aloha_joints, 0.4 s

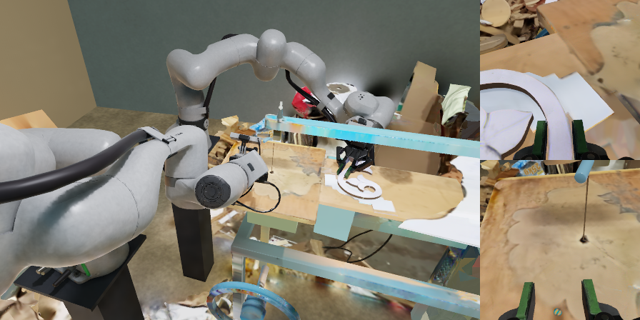R joints 106 -66 -104 -164 -14 177 -82, 333 5 104, -2 89 -45, 100 2 -1, 38. L joints -132 -80 119 -76 7 100 115, 616 201 19, -35 -82 -46, -92 40 -1, 20. Camera 533 -734 652, -25 79 -56, 95 30 0
[-2.309, -1.389, 2.078, -1.329, 0.120, 1.741, 2.012, 0.23, 1.849, -1.160, -1.823, -2.862, -0.247, 3.096, -1.424, 0.44]

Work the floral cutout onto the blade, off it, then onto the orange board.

[-2.297, -1.362, 2.067, -1.348, 0.109, 1.741, 1.991, 0.01, 1.849, -1.160, -1.823, -2.862, -0.247, 3.096, -1.424, 0.45]
